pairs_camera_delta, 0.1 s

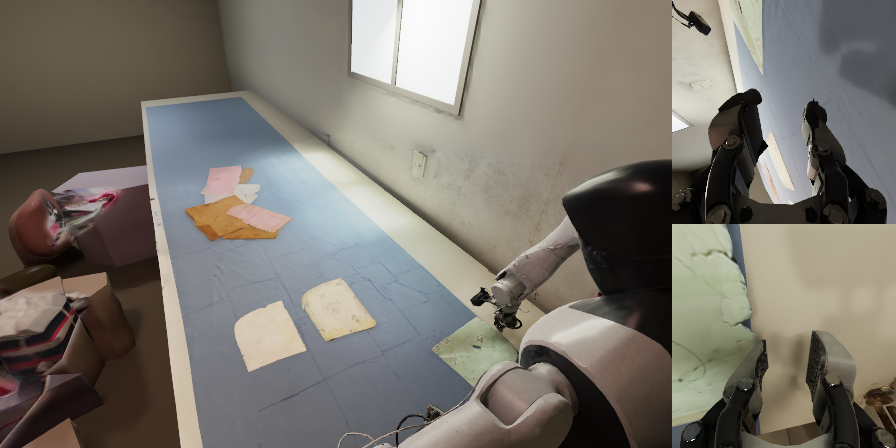R 635 391 1326, 21 73 66, 81 -50 30, 35. L 288 553 998, 51 -3 86, -26 95 19, 33. Camera 1077, 0 -83 -55

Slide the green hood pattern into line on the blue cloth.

R: position x=+1 y=+0 z=+2 rotation rx=+0.1 ry=-0.6 rz=-0.8 grip=+1 | L: position x=+0 y=+0 z=+0 rotation rx=+0.1 ry=+0.1 rz=+0.0 grip=+1
